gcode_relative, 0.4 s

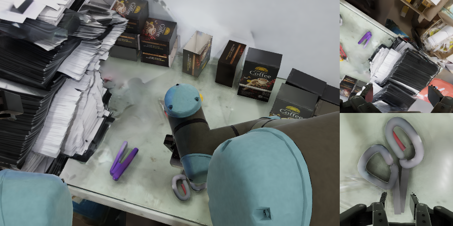R 443 -126 23, 11 -14 -98, 55 83 -6, 40. L 373 262 441, 51 -3 -86, 1 100 -3, 88. Camera -22 74 893, 58 -17 -80, -28 -96 0

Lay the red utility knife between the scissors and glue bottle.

T1 G91 G1 X6.7 Y1.3 Z49.5 A0.0 B0.0 C0.0 S64.4
T2 G91 G1 X0.0 Y0.0 Z0.0 A0.0 B0.0 C0.0 S87.6
